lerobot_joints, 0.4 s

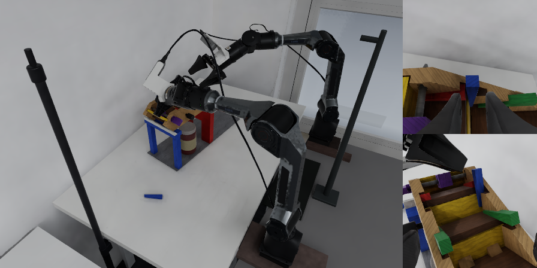R joints 25 100 -90 49 33 -62, 428 7 299, 55 70 -45, 81 -58 8, 88. L joints -9 98 -84 -51 31 13, 488 138 273, 72 -49 -50, -13 -79 60, 17. Camera -27 787 775, 38 -68 -63, -87 -49 0
{"right_j1.pos": 25.1, "right_j2.pos": 100.3, "right_j3.pos": -90.4, "right_j4.pos": 49.3, "right_j5.pos": 33.2, "right_j6.pos": -62.1, "right_grip.pos": 100, "left_j1.pos": -8.7, "left_j2.pos": 98.4, "left_j3.pos": -84.3, "left_j4.pos": -50.5, "left_j5.pos": 31.4, "left_j6.pos": 13.0, "left_grip.pos": 20}

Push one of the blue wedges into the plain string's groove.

{"right_j1.pos": 25.1, "right_j2.pos": 100.3, "right_j3.pos": -90.4, "right_j4.pos": 49.3, "right_j5.pos": 33.2, "right_j6.pos": -62.1, "right_grip.pos": 100, "left_j1.pos": -8.5, "left_j2.pos": 97.8, "left_j3.pos": -84.3, "left_j4.pos": -50.5, "left_j5.pos": 31.9, "left_j6.pos": 13.0, "left_grip.pos": 19}
